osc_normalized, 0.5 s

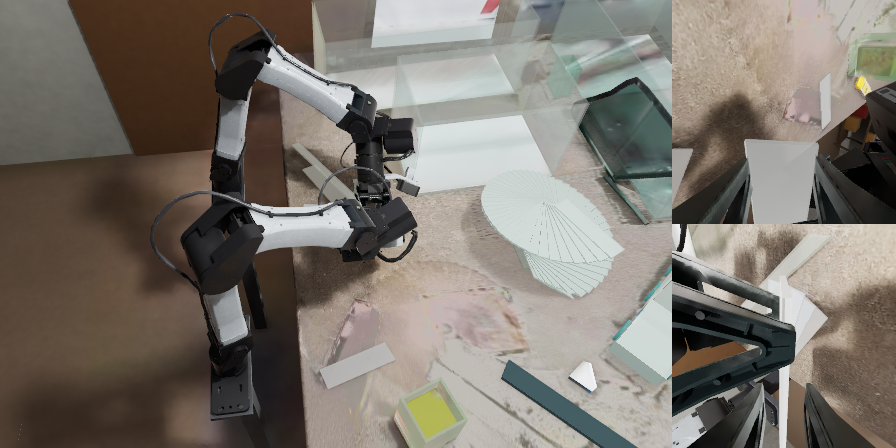R 272 -9 120, -3 69 -72, 0 -72 -69, 29. L 322 6 118, -2 -70 -71, 1 -71 70, 44. Camera 159 -673 1082, 7 58 -81, 99 -12 0

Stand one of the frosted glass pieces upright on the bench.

[0.000, 0.009, 0.010, 0.015, 0.038, -0.037, 1.00, 0.003, 0.003, 0.004, -0.005, -0.004, -0.001, 0.33]
